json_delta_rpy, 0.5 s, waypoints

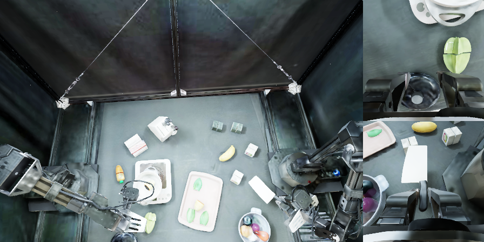R -115 -366 76, 55 43 -72, 60 -80 -2, 14. L -160 216 72, -1 0 -100, -25 -97 0, 43. Camera -175 1 1009, 42 -1 -91, -6 -100 -2

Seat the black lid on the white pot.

{"right": {"position": {"x": 4.5, "y": 2.6, "z": -17.7}, "rotation": {"roll": -0.1, "pitch": -0.6, "yaw": 0.6}, "grip": 0.00}, "left": {"position": {"x": -17.8, "y": 7.6, "z": 4.0}, "rotation": {"roll": 0.1, "pitch": -0.1, "yaw": 0.0}, "grip": 0.68}}
